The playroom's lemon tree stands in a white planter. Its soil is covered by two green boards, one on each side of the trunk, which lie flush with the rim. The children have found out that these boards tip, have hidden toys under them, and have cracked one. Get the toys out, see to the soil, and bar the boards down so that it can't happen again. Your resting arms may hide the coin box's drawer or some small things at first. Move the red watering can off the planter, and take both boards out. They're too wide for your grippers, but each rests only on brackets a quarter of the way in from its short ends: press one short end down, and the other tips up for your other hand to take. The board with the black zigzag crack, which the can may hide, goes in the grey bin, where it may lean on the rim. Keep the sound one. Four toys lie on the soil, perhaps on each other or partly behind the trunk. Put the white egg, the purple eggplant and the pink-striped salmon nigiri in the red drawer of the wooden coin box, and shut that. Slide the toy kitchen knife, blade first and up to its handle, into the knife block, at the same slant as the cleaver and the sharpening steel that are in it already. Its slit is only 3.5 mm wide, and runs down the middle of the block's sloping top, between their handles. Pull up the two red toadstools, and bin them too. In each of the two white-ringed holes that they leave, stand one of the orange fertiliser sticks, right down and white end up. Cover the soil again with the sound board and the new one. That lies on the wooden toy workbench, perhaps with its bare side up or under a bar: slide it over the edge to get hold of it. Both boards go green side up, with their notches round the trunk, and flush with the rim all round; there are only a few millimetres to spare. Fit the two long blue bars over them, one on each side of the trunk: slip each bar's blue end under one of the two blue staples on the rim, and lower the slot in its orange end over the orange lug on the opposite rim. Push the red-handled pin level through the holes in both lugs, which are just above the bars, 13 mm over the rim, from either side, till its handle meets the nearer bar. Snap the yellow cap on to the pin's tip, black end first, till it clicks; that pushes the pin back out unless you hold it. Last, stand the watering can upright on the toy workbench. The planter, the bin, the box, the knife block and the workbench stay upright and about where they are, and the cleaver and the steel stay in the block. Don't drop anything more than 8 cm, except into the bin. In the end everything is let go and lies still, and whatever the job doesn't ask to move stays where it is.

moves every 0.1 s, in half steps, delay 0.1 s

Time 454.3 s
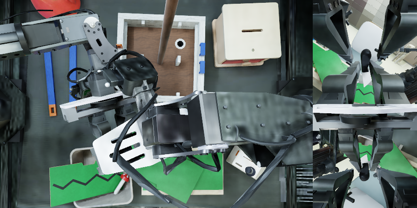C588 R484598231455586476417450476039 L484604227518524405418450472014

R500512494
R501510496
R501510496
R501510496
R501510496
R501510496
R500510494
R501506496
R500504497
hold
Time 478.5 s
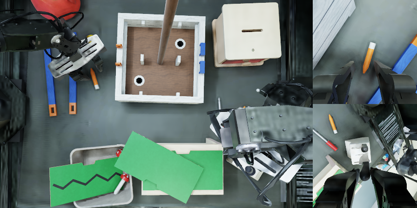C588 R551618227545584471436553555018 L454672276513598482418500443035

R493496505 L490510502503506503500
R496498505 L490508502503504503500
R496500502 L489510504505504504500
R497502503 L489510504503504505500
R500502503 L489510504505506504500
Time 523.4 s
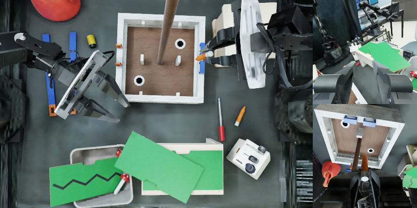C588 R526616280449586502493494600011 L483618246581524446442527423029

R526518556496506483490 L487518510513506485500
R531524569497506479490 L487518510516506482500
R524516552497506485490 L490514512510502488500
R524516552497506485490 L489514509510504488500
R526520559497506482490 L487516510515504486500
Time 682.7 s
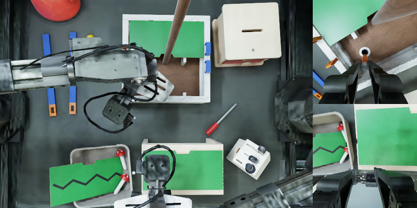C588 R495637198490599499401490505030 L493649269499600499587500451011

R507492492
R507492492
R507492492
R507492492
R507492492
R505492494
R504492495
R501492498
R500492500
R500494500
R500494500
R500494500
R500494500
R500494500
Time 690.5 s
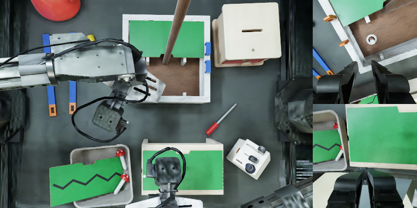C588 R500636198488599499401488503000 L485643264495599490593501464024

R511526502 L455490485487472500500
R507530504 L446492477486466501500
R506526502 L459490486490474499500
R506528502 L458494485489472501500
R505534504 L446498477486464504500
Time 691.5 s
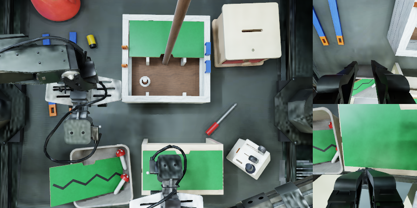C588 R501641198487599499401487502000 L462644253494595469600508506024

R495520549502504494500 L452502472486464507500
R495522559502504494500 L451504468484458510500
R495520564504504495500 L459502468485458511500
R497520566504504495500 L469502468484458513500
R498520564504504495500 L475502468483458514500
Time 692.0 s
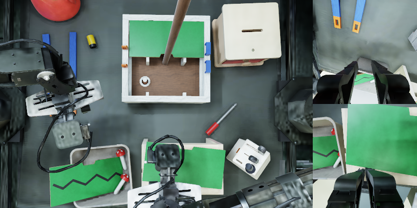C588 R500641203486599498401486501000 L451645246495591458593519531024

R500522558502504494500 L482500472483458514500
R503520552502504494500 L488498471484458515500
R505522546502504494500 L495496472484458515500
R506520545504504493500 L497496473484458515500
R506520545504504493500 L502496476484458515500
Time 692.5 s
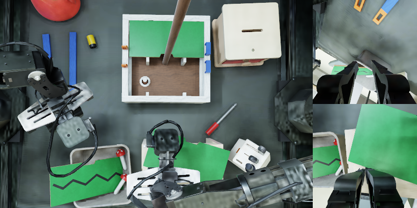C588 R499641211486599498401486502000 L446645238498584445574538556024

R506520545502504494500 L505496475484460515500
R506504536504504495500 L507494477484460518500
R505490528502504494500 L510492477484460518500
R504462517502504494500 L511492478484460518500
R498436509 L514494478482460518500
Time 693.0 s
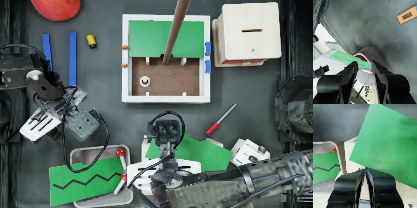C588 R500640215488599500401488503000 L446645232503577437550554568024

R507442522498518499500 L515492479483460520500
R519460540496532499500 L518492482483460520500
R526484559494544500500 L518492482482462521500
R534502571494548498500 L520492483482462524500
R538514572493548496500 L519492484482464524500
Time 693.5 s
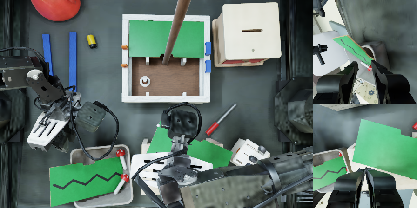C588 R503629222487599500403487521000 L448643226509569429519569570024

R540516571493548496500 L520492486482464524500
R541516569493548496500 L520490486481464526500
R539518568494548495500 L520490488481466526500
R539520568494548495500 L522492490481466526500
R541520569494548495500 L522492490481466526500
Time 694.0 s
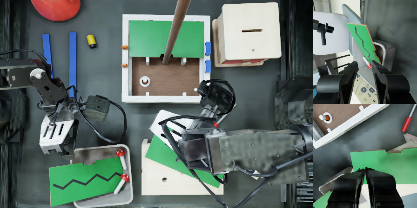C588 R511629236486599499417488554000 L451640222515561422487579560024

R542520568491548495500 L523490491481466526500
R542520568491548495500 L522490493481466526500
R542522568491548495500 L524492494479468527500
R542522568492548493500 L522492495479468527500
R542522568492548493500 L524490497478468529500
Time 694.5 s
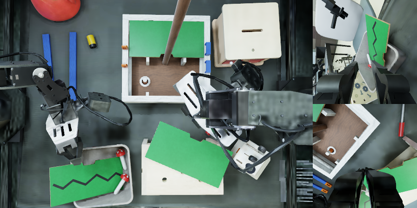C588 R519629251484599499441492581000 L454638219522553418457581540024

R542522568492548493500 L524490497478468529500
R543522566490548494500 L525490498478470529500
R543524566490548494500 L524490500478470529500
R539522559492544493500 L526492501478470529500
R535522551492540493500 L527492502478470529500
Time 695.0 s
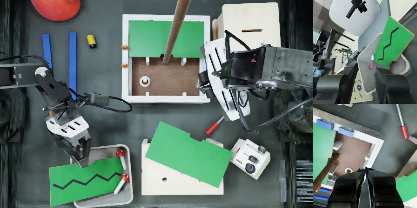C588 R527629265483599499473496596000 L458635217529544415433572515024

R522522529492524493500 L526492504477470530500
R514522515495512493500 L525492505477472530500
R510524503495506493500 L525492505477472530500
R509524502495504493500 L526494507477472530500
R507522501497504492500 L526492507475472529500
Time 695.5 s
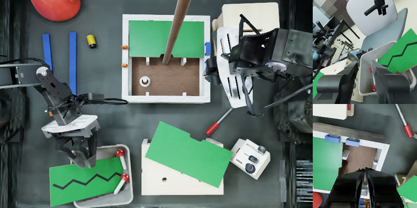C588 R530629270483598500485498599000 L462633216537537415417555488024

R509522502497504492500 L526494509475472529500
R507522501497504492500 L526494509474474530500
R507522504498504493500 L525496511474474530500
R506522502497504492500 L524496512474474530500
R506522502497502492500 L525494514474474530500
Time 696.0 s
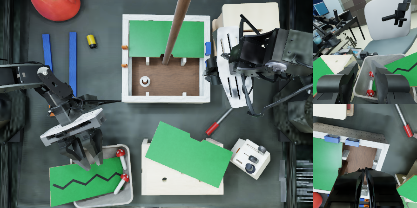C588 R530629270483598500485498599000 L466631216545529416412530463024

R507522501495502493500 L527496515473476532500
R506522502497502495500 L525498516471476531500
R506522502498504493500 L525498516471476531500
R507522501497502492500 L524496515471476531500
R509522502497502492500 L524498518471476531500
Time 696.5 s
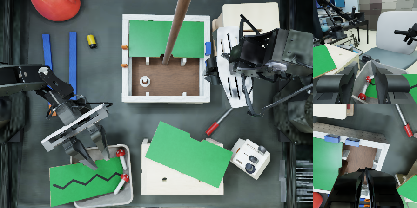C588 R530629270482598500485498599000 L471629218553523418416499446024

R507522501497502492500 L523498520470476529500
R506522502497504492500 L523500520470476529500
R506522502495502493500 L523502520470478529500
R506522502495502493500 L521502521470478529500
R506522502498502493500 L521502521468478531500
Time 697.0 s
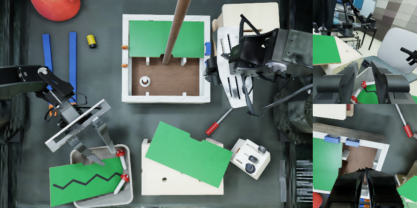C588 R530629270483598499485498599000 L475628221561517423429468437024

R507522504498502493500 L521504521467478530500
R507522501497502492500 L521504521468478528500
R507522501497502492500 L520504523465480528500
R507522501497502492500 L520506523465480528500
R506522502498502493500 L517506523467482527500
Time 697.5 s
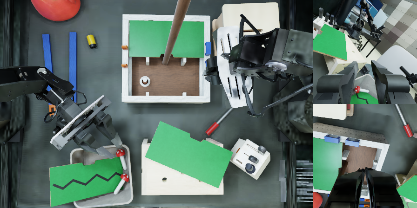C588 R530629270483598499485498599000 L479627225570512429449439440024

R506522502497502492500 L514504520472484523500
R507522501497502492500 L511506518476486519500
R506522502497502492500 L508506512485490511500
R506522502497504495500 L508506512485492511500
R506520502497504495500 L508506512484492513500
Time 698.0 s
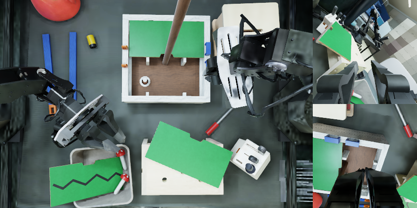C588 R530629270483599500485498599000 L481627228575509434463423448024

R507522501497502492500 L508506512481490516500
R507522501497502492500 L508506515481490516500
R506522502497502492500 L507506511488492511500
R506522502497502492500 L503506505493496505500
R506522502497502492500 L502504504
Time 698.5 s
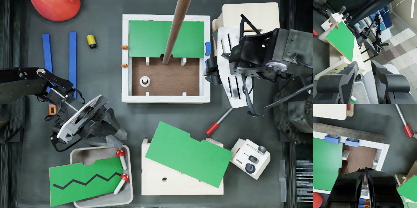C588 R530629270483598500485498599000 L483627230577508437472416454024

R504520501497504495500 L502504501
R506522502497504492500 L500504503
R504522501498502493500 L500504503
R506522502497502492500 L502504501
R504522501495502493500 L503504503
R506522502495502493500 L503504503
R506522502498502493500
R506520502498502493500
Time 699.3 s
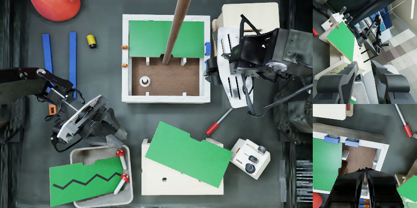C588 R530629270483598499485498599000 L483628230578508437473415455024

R506522502497502492500
R506522502497502492500
R506522502497504492500 L507504511485492511500
R504522501497504495500 L510504516473486519500
R504520501497502495500 L510508522468484522500
R506522502497502492500 L512510523465484523500
R507522501497502492500 L509510523466484521500
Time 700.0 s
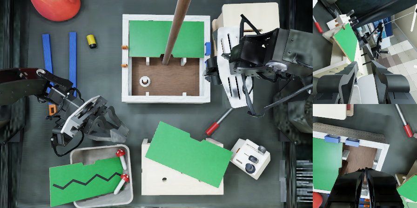C588 R530629270482598500485498599000 L485628233581507442485407468024

R507522501497502492500 L507510522467484520500
R506522502497502492500 L507512519473486516500
R504522501497502492500 L506514518477488515500
R504522501497504492500 L502514513481490513500
R506520502498502493500 L502516510484492510500
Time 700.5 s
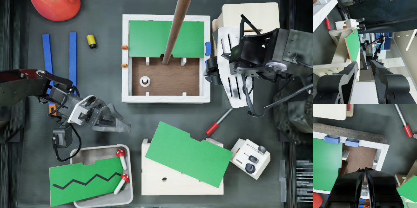C588 R530629270483599499485498599000 L486630238586505450499401488024

R503522503497502495500 L502520507485494508500
R505522504497502495500 L500524506488496508500
R506522502497502492500 L499524502490498505500
R507522501497502492500 L499524502495498503500
R506522502497502492500 L499522502
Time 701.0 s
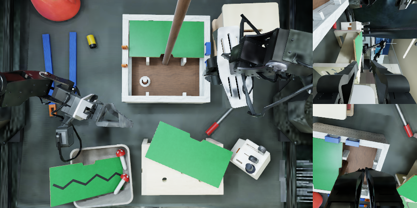C588 R530629270482598500485498599000 L487634240588505453505400497024

R506522502497502492500 L497520500
R506522502497502492500 L498516499
R504522501497504492500 L497514500
R504522501497504495500 L496514499
R504522501497502495500 L496512499
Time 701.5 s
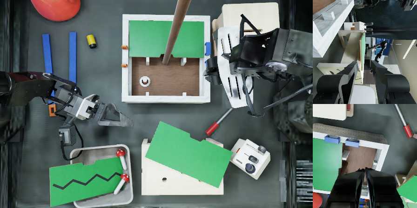C588 R530629270483599500485498599000 L487638240588505453505400498024

R506522502497502492500 L497512500
R507522501497502492500 L498512499
R507522501497502492500 L498508499
R506522502497502492500 L498504499
R506522502497502492500
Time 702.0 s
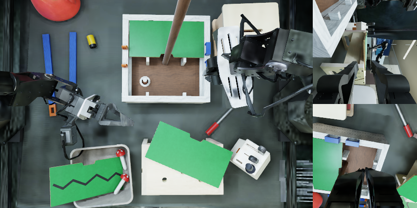C588 R530629270483598500485498599000 L487640240588505454505400498024

R504522501497502492500
R504522501497502495500
R504522501497502495500
R504520501497504492500
R506520502497502492500
R506522502497502492500
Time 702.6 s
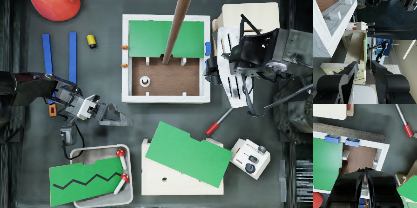C588 R530629270483598500485498599000 L487640240588505454505400498024

R504522501497502495500
R504522501497502495500
R506522502497502492500
R507522501497502492500
R507522501497502492500
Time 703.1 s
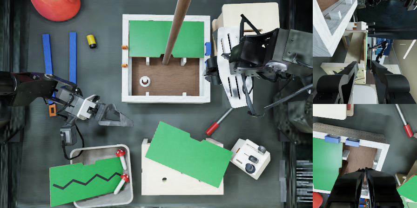C588 R530629270483598500485498599000 L487640240588506453505400498024

R504520501497502492500
R506522500497502492500
R504522501497502495500
R503522503497502495500
R506520502497504492500
R506520502497502492500
R506522502497502492500
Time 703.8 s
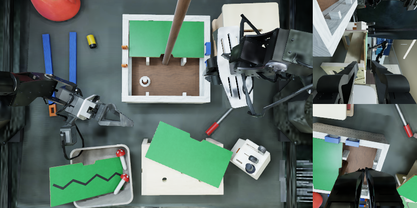C588 R530629270483598500485498599000 L487640240588506453505400498024

R504522501497502495500
R503522503497502495500
R504520501497502492500 L517498496500494497500
R507522501497502492500 L533500489500486497500
R506522502497502492500 L547502482498482496500
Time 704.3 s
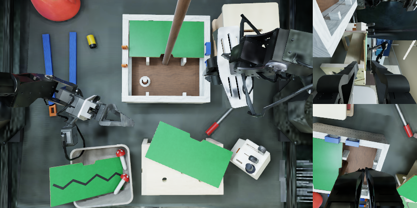C588 R530629270483598500485498599000 L488641239589505455505400498024

R504522501497502492500 L551502483498482496500
R504522501497502492500 L550500488497484497500
R503522503497502495500 L546498492498488499500
R503522503497502495500 L541498493498492499500
R504522501497502492500 L536498494
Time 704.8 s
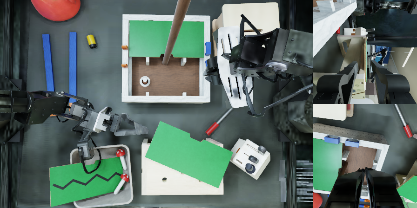C588 R530629270483598500485498599000 L497641235593503464504400500024

R506522502497502492500 L531496495
R506522502497502492500 L530496496
R504522501497502492500 L525496495
R504522501497502492500 L522496495
R504522501497502495500 L520496496
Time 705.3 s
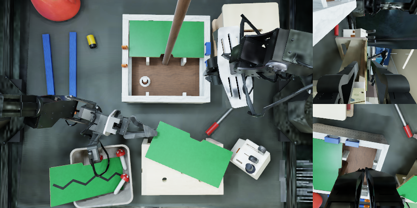C588 R530629270483599500485498599000 L502642234594503466504400500024

R504522501497502495500 L520496496
R504520501497502492500 L518496497
R507520501497502492500 L517494499
R506522502497502492500 L517494499
R504522501497502495500 L517494496
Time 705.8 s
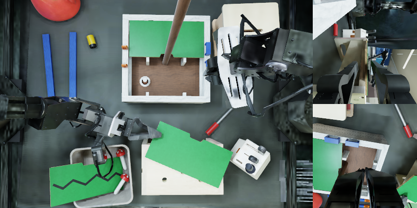C588 R530629270483599500485498599000 L504642233594503466504400500024

R504522501497502495500 L515494497
R504520501497502492500 L511494499
R507522501497502492500 L509494502
R507522501497502492500 L507494501
R504522501497502492500 L507494501
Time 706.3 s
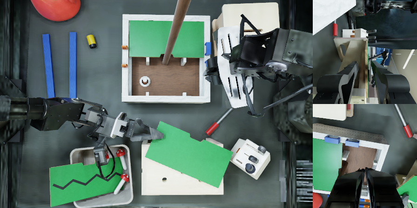C588 R530629270483599500485498599000 L505642232594504466504400500024

R504522501495502493500 L507494501
R504522501497502495500 L507494501
R506522502498502493500 L507492501
R506520502498502493500 L507494501
R506520502497502492500 L506494500
R507522501497502492500 L503496500
R506522502497502492500
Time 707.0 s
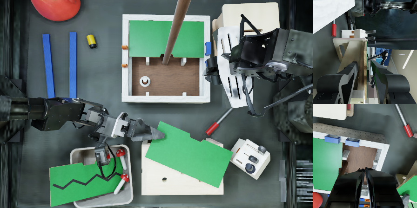C588 R530629270483598500485498599000 L506642233594503466503400500024

R504522501498502493500
R504522501497502492500
R506522500497502492500
R506522502495502493500 L502496501501500498476
R504522501497502495500 L500496500501500498476
R504520501497504495500 L499474502500498500489
R506520502497502492500 L494454500
R507522501497502492500 L470438511502496504500
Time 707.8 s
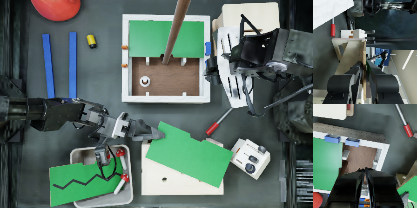C588 R530629270482598500485498599000 L506639232594503466503400500005

R506522502497502492500 L445436521505494507500
R504520501497502495500 L433446535505490510496
R504522501497502492500 L434460546507486514496
R506522502497502492500 L438470557507482514496
R506522502497502492500 L453482570508478518496
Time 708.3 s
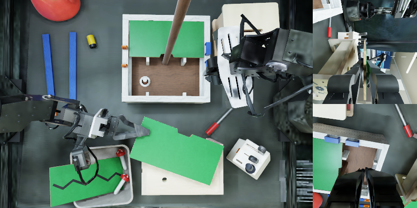C588 R530629270483598499485498599000 L496627237595510472509400498005

R504522501497502495500 L468494583512474523496
R504522501497502495500 L481502565508480518496
R504520501497502492500 L488506561507482516496
R507522501497502492500 L495506559507480516496
R507522501497502492500 L499502565508480515496
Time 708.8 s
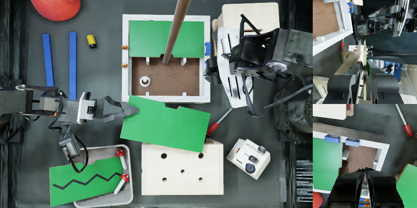C588 R530629270483598500485498599000 L490626250596524486524403494005

R504520501497502495500 L503496561508482512496
R504522501497502492500 L503496552507484511496
R506522502497502492500 L501494545507486511496
R506522502497502492500 L502494541506488508496
R504522501497502495500 L503494539506490505496
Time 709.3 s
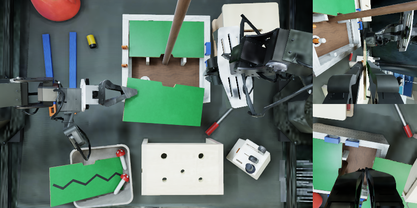C588 R530629270483599499485498599000 L490626259594535498535406493005

R504522501497502495500 L504494535505490504496
R504522501497502492500 L503494534505492504496
R506520502497502492500 L504496530503494503496
R507522501497502492500 L504494530504494501496
R504522501497502492500 L505494525503494500496
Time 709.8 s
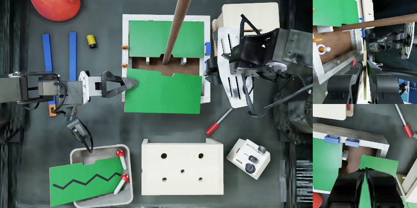C588 R530629270483598499485498599000 L490626265592538504539408492005

R504522501497502492500 L505496522
R504522501497502495500 L503498521502496501496
R503522503497502495500 L503500524
R506520502498502493500 L503500521503496503496
R507522501497502492500 L505500522
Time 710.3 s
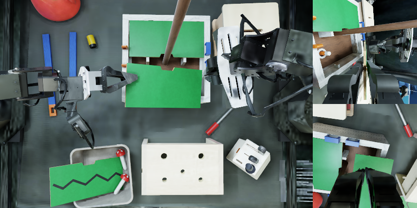C588 R530629270482598500485498599000 L490626267592539506539408492005

R507520501497502492500 L504500517
R506520502497502492500 L504500514
R504522501497502492500 L502502513
R504522501497502495500 L504502511
R503522503497502495500 L504500511
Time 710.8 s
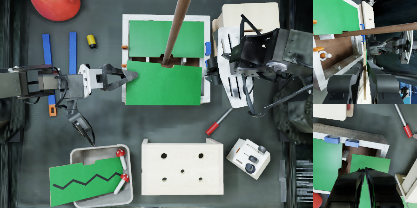C588 R530629270483599499485498599000 L490626268592540506540409492005

R504520501497502495500 L502500510
R507522501497502492500 L504500511
R506522502497502492500 L504500511
R507522501497502492500 L504500511
R506522502497502492500 L504500511
R506522502497502492500 L504500511
R504522501497504492500 L501500508
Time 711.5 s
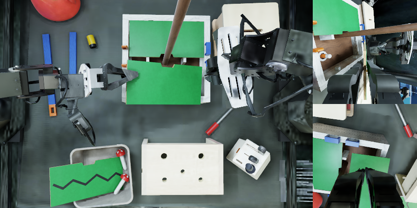C588 R530629270483598500485498599000 L490626269592540507540409492005

R504522501497502495500 L500498506
R504522501497502495500
R504522501497502492500
R507522501497502492500
R507522501497502492500
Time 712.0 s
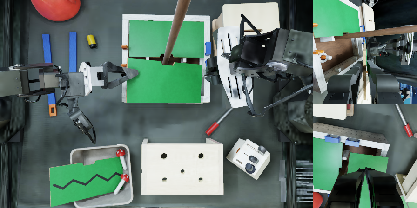C588 R530629270483598500485498599000 L490626270592540507540409492005

R506522502497502492500
R506522502497502492500
R506528502498502493500 L502502510501498498496
R506536502497502495500 L504504520504496498496
R509542502497502492500 L503504524504494498496
R510544503497502492500 L502508523
R510538503497502492500 L501508517
R509532505497502492500 L500510513
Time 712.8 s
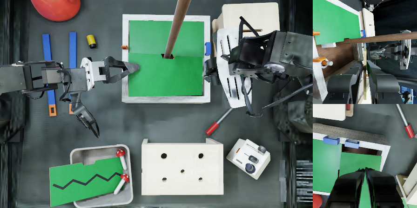C588 R530631270482598500485497599000 L491627274592539511540409491005

R509530502495502490500 L500514506
R509528502495502490500 L498518499
R510528503495502490500 L497524497
R510528503497502492500 L494528498
R509528505497502492500 L493526496
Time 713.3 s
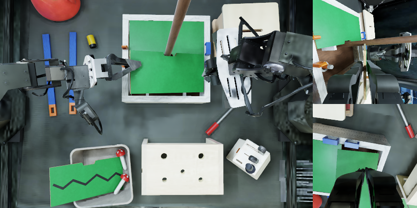C588 R530632270482598500485498599000 L492629275592537511538408491005

R507526504497502492500 L491524498
R509526502498502490500 L493522499497504503496
R509526502498502490500 L494518500497508503496
R507526501497502492500 L494516500499510502496
R507526501495502490500 L494514500500510503496
